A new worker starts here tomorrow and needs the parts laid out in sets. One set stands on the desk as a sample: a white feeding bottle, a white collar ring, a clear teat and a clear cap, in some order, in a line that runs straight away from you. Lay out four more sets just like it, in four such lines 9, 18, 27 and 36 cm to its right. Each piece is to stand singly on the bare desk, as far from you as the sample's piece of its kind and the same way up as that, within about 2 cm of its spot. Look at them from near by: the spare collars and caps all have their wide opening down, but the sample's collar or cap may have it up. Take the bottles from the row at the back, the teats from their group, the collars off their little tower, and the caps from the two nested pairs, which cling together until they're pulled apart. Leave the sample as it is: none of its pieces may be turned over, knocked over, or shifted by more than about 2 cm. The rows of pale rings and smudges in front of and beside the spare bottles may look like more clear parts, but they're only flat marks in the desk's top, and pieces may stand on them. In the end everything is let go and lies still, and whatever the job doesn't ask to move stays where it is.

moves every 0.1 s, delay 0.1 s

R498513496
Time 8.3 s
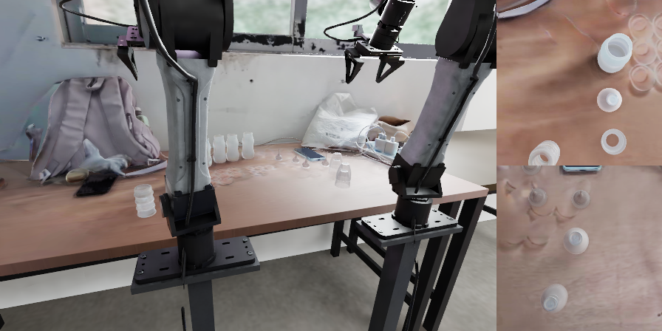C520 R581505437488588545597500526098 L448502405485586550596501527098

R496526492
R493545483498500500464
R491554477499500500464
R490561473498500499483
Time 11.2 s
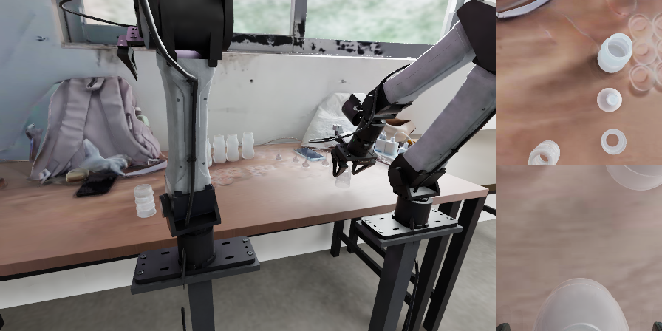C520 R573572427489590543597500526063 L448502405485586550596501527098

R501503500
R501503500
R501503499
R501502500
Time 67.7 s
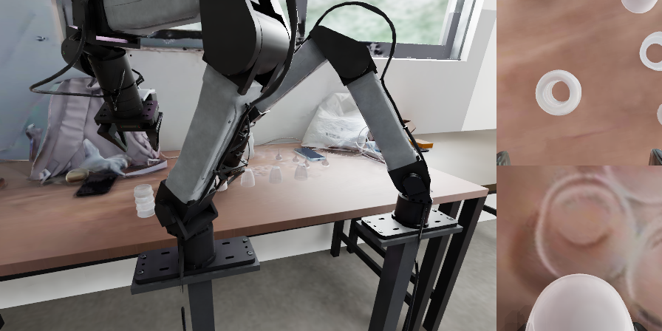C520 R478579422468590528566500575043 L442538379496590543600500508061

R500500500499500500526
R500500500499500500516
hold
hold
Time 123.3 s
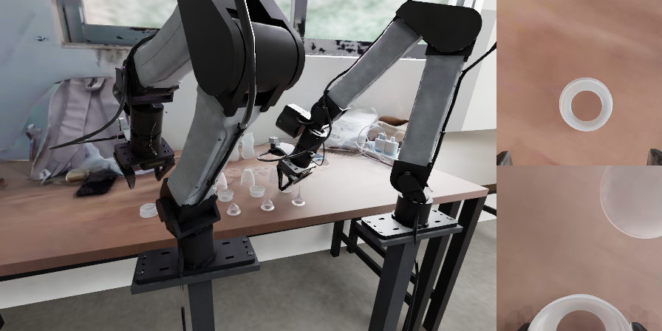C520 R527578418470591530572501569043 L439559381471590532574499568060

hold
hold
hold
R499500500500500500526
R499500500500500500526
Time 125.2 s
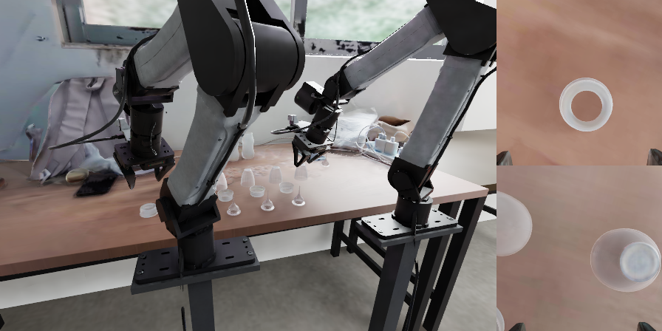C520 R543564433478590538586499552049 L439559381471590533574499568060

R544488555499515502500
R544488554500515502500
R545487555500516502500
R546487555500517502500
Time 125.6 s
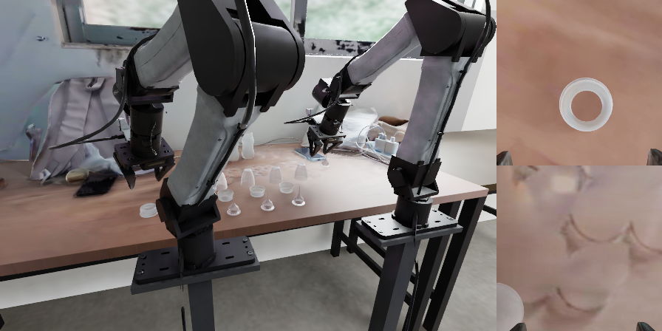C520 R560563452488590541595498532049 L439559381471590533574499568060

R538488547500514502500
R530489537501511502500
R516490522501506502500
R507491513501503502500
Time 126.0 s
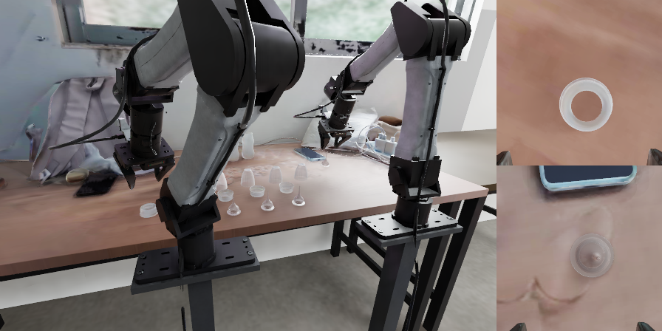C520 R572561466495591541599498517049 L439559381471590533574499568060

R503492507
R502492506
R502492505
R502492505
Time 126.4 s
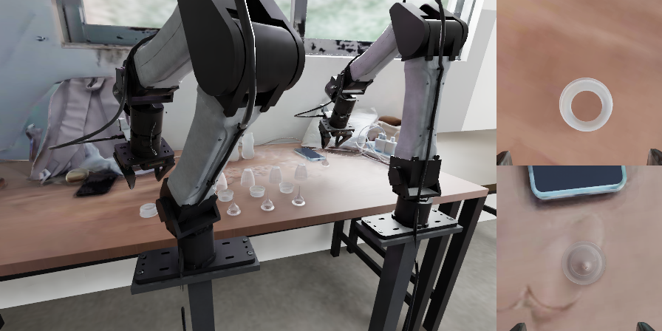C520 R573561467495591541599498516049 L439559381471590533574499568060

R502494505
R501497502
hold
hold
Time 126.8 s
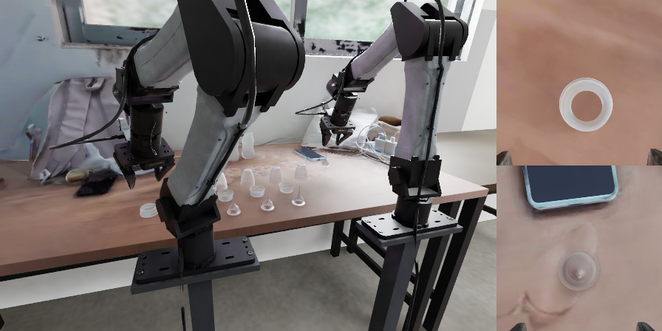C520 R574559468495590542599499515049 L439559381471590533574499568060

hold
hold
hold
R499511504
R499523507
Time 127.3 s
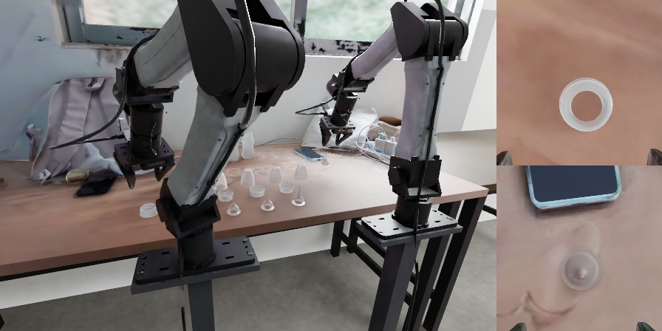C520 R573560468494590542599500515049 L439559381471590533574499568060

R499542510
R499557507
R500558499495500499500
R501549495494500499500
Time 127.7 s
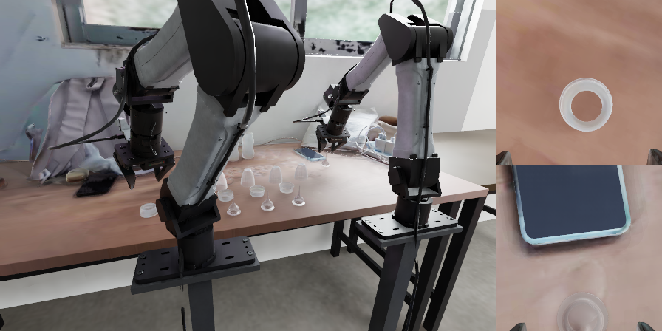C520 R572570475493589546599500515049 L439559381471590533574499568060

R501528493496500500500
R501516492
R502510492
R502510491
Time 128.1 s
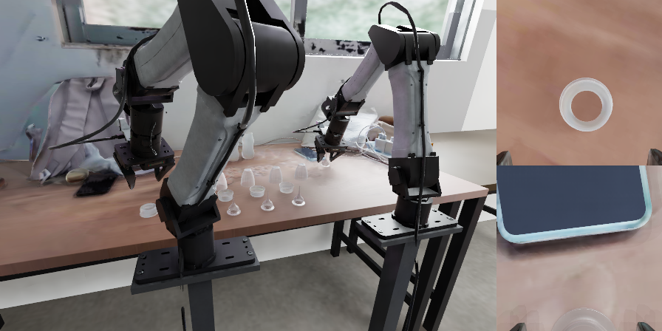C520 R572577475493590543599500515049 L439559381471590533574499568060

R501510491
R501510491
R501508493
R500504496
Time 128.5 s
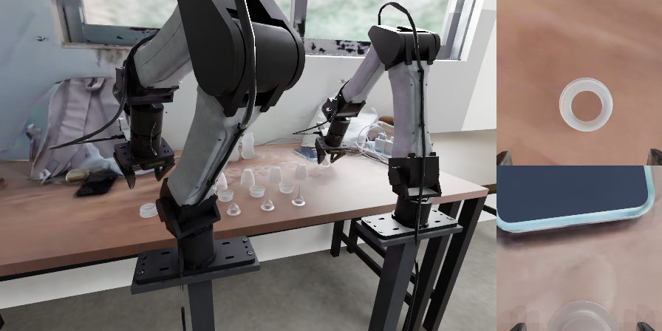C520 R573579474493590542599500515048 L439559381471590533574499568060

R500502498
hold
hold
hold
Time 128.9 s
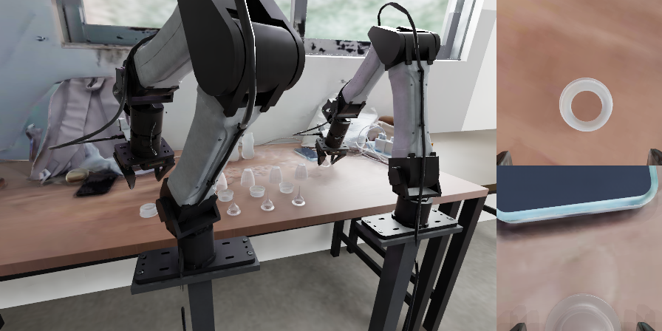C520 R573580473493591542599500515048 L439559381471590533574499568060

hold
R500500500500500500467 L501512502500501500500
R500501500500500500467 L502524506500502500500
R500500500500500500485 L500541507
R500501500500500500493 L497553508497501498500
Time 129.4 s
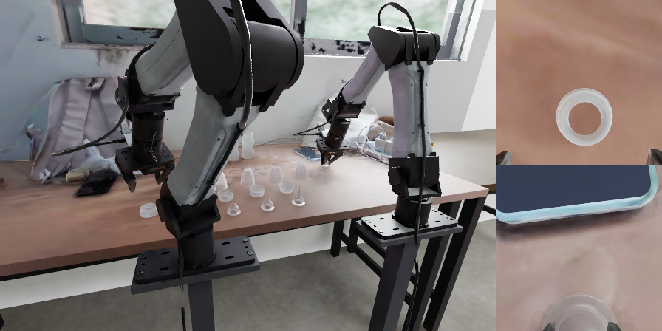C520 R573580473494591542599500515022 L438563383469588536574499567060

R500493500502500500493 L498549504496500496500
R500486500504500500494 L502540500496500496500
R497474492504499500504 L501520500
R495462484503499500500 L502509499
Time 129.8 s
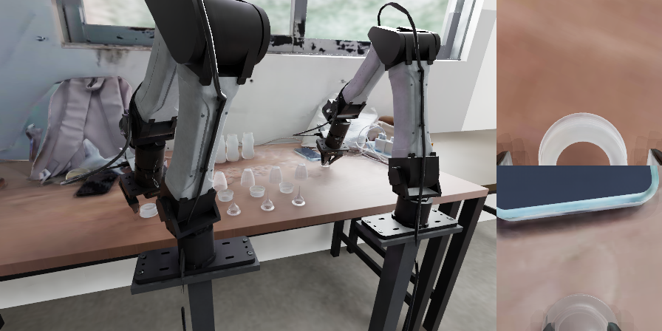C520 R573580472494591542599500515022 L437578385471589534575499566060

R488460463504497500500 L502504499
R482466446505495500500 L501503500
R477479429503493500500 L501503500
R477487426502494500500 L502503499
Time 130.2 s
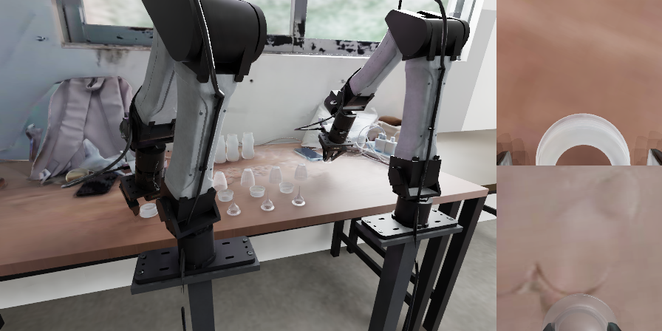C520 R569572458491590542598501520022 L437579385471590534575499566060

R479490426502495500500 L501502500
R481491426502497500500
R482493427502498500500
R483495429503499500500
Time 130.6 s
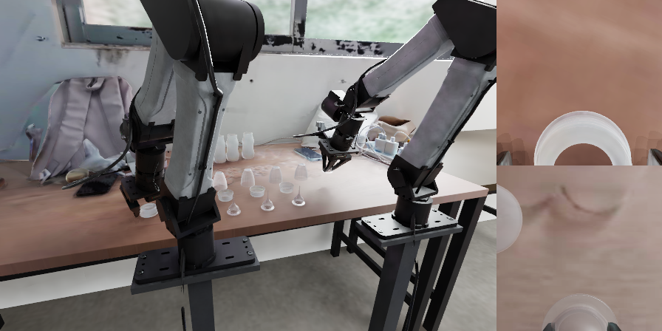C520 R561570429486591538595502531022 L437580385472590533575499566060

R486507440503501500500
R490518451504504501500
R498522473503507500500
R502520492504509501500
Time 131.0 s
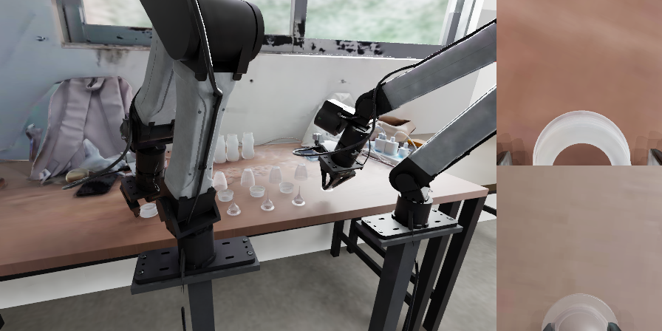C520 R555575406483592535592501540022 L437580385472590533575499566060

R502508504505508501500
R504503503503505499500
R502497504503503500500
R501496504504502500500
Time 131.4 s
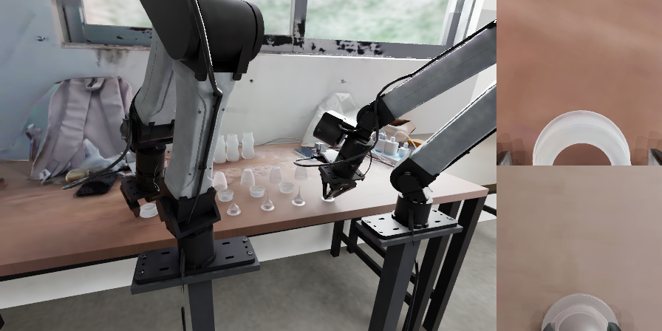C520 R555580405484592537594502535022 L437580385472590533575499566060

R501496504504502500500
R501496504504502500500
R500496504503501500500
R500497503
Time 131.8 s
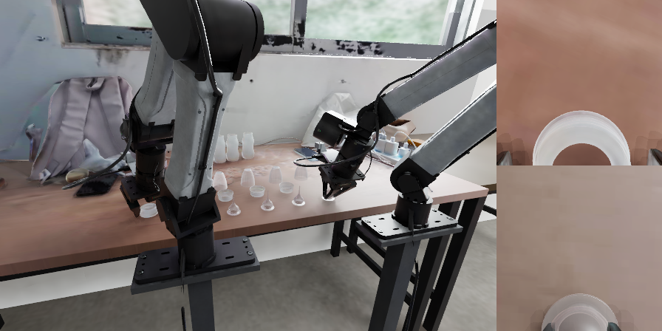C520 R555579405485591538594501534022 L437580385472590533575499566060

R499498502
R499498501
hold
hold
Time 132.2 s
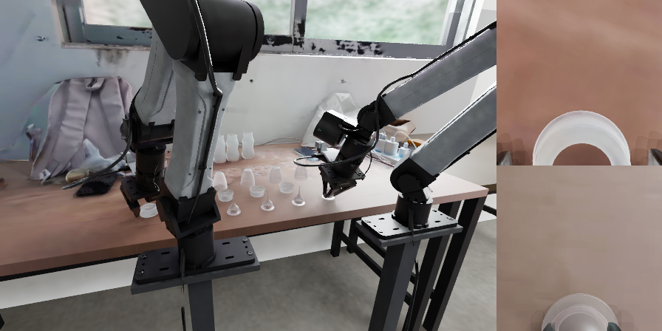C520 R555579406485591540594501533022 L437580385472590533575499566060

hold
hold
R499500500500500500533 L500499500500500500469
R499500500500500500533 L500499500500500500469
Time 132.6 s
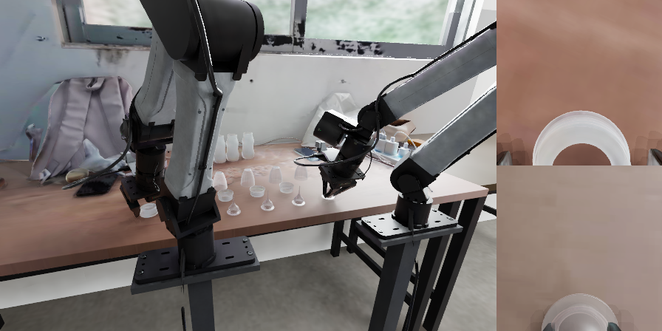C520 R555579406485590540594501533029 L437580385472590533575499566051

R500494500505500507517 L500499500500500500486
R500487500510500515500 L500499500500500500492
R501474500508501513500 L500492500504500503492
R501466501502501507500 L499485501507500506492
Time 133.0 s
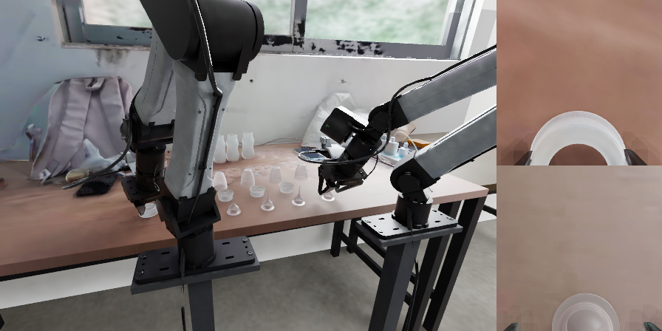C520 R555575406476585547594508534054 L437579385472590533575499566037

R495455512489506510500 L506473503508502503490
R485439525482511520500 L513469504505503498490
R480445528475511526500 L530462520510507489490
R476458524470508529500 L540451540518511483490
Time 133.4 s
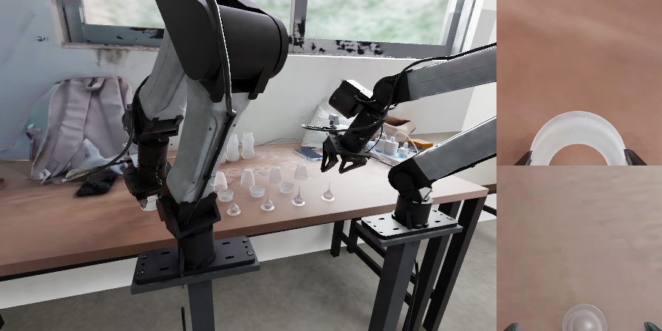C520 R557560412474587543596520518054 L441573385473589537576496565037

R473465521468508531517 L554452549523513476490
R471463523468509533517 L562457551524515472490
R472460525469511534508 L568459550523515469490
R473456528470514535500 L570458549522516467490
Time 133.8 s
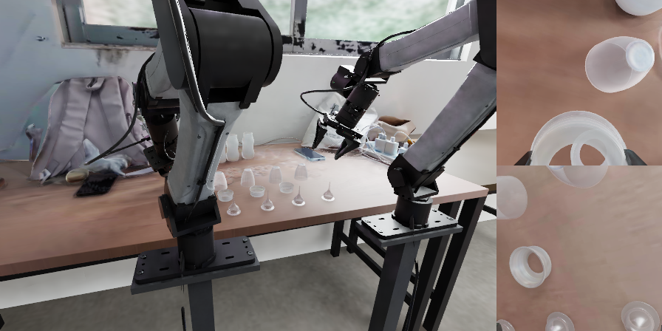C520 R553552421458589517589544491070 L457560399498582557582468548037

R474456529469515535500 L570456549522516465490
R475455530469517535500 L571457545520516464490
R476455532469518535500 L572458542518517464490
R478453533468519534500 L571460538516518464490
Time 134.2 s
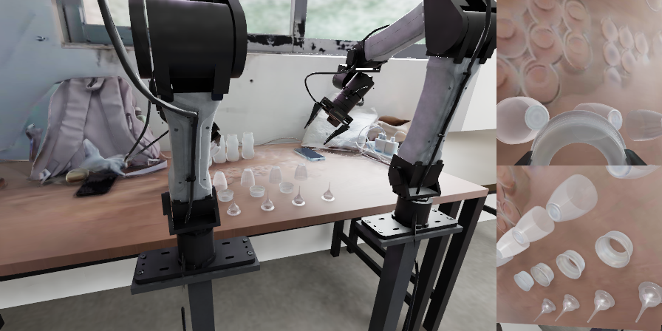C520 R548541431435576499570558458070 L478547417532559574574435519037

R479453533467519534500 L570465535512518464490
R481452535467520534500 L569471531509519464490
R483454533469519532500 L568478528506519465490
R486456530470518530500 L565482528503520466490
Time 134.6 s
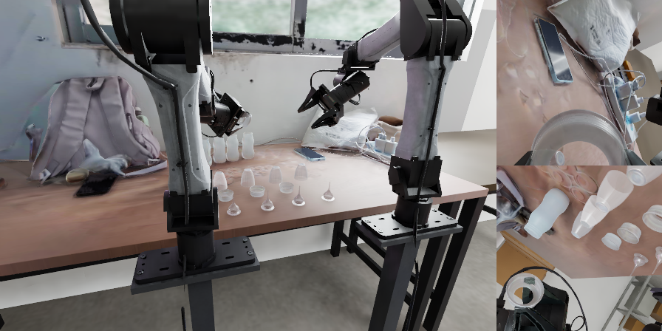C520 R543531441416554492542555428070 L500530434562520576550416481037

R490467520478512522500 L554489524499517471490
R495476513486507516500 L543489524498514475490
R499484508493504511500 L524489515497508484490
R500488508497503508500 L510495508495504491490
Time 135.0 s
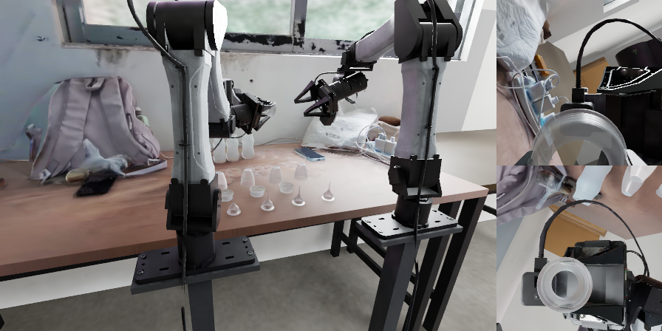C520 R540524445408538493525544414070 L518525443577493563520408466037

R501490507498502507500 L501496503497502496490
R501492506498502506500 L500495503
R501493505499501505500 L500496503
R501496503 L500497502
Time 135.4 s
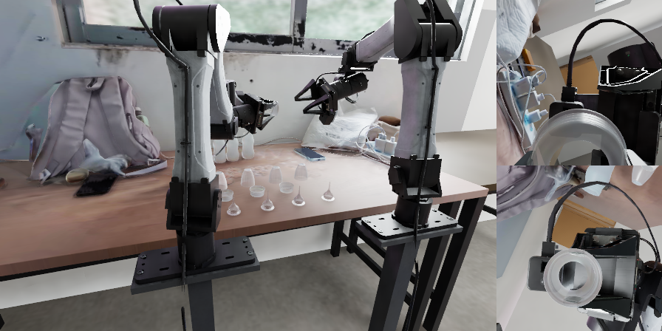C520 R540523447406534494521543412070 L520525444578492562514406470037

R500497502 L499497502
L499499501
hold
hold
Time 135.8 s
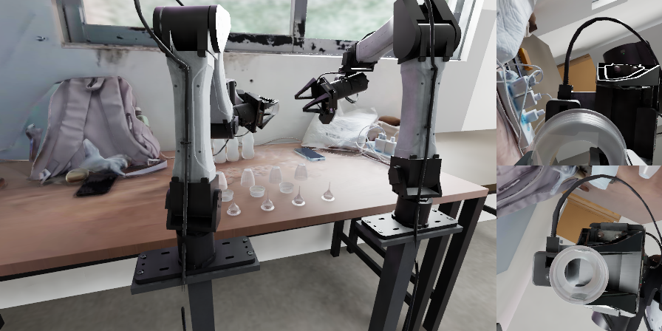C520 R540521447405531494520543412070 L520524444579491561513406469037

hold
R489503499
R477505497
R460508489496500499500
R448509479491500498500
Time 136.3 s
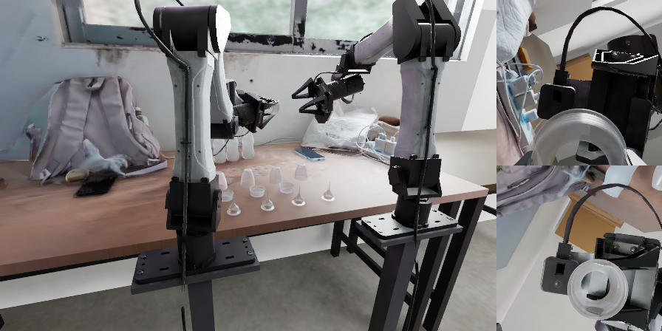C520 R536522451405530497519552417070 L520524444579491561513406469037

R455507478488502497500
R467509481485504496500
R484509488486505495500
R494507491490504495500
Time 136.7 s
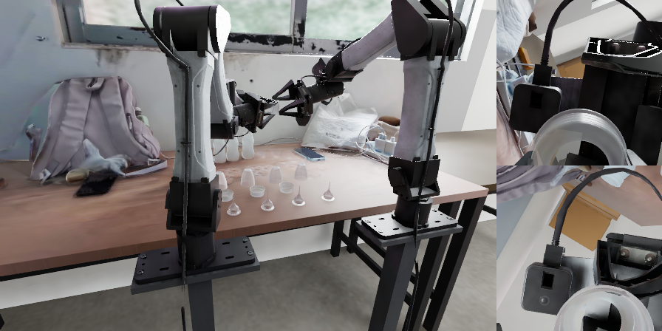C520 R521523447404529493521550416070 L520524444579491561513406469037

R499504493495504496500
R499503493498502497500
R499503493498502497500
R499502492
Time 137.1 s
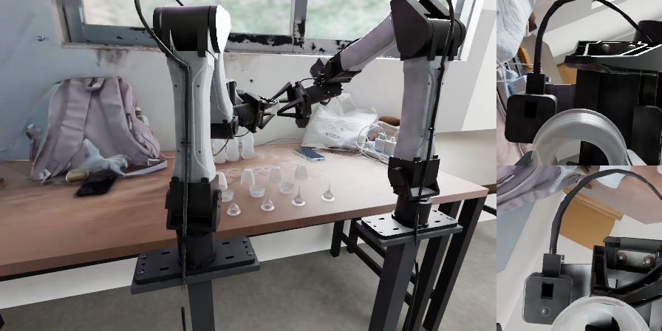C520 R520524447405530494520544412070 L520524444579491561513406469037

R499502494
R500501497
hold
hold
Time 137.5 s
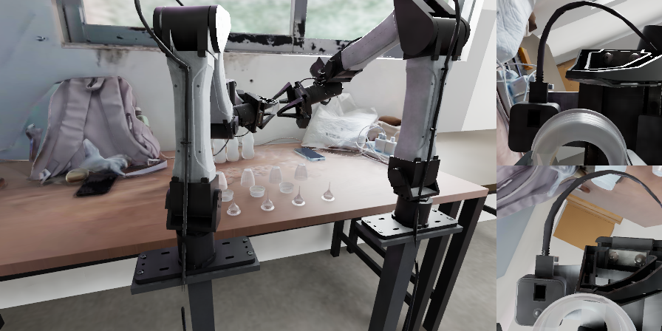C520 R520525445405532494520543412070 L520524444579491561513406469037

hold
hold
hold
R499499499501499501464
